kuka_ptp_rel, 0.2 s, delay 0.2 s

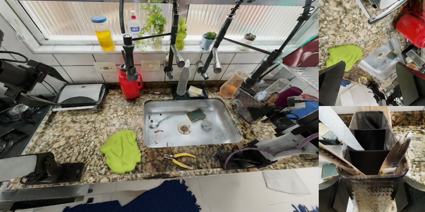R joints -71 73 9 43 -76 -14, 222 -541 111, 99 11 -8, 10 -99 -10, 64. L joints 3 69 78 -77 11 -62, 235 349 251, 39 -17 -90, 80 -42 43, 87. Camera -83 0 561, 60 -7 -79, -7 -100 3

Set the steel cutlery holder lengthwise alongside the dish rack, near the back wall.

R: PTP_REL {A1 2.53, A2 5.29, A3 2.64, A4 4.04, A5 3.84, A6 1.65}
R: GRIP(23.3)
L: GRIP(86.7)
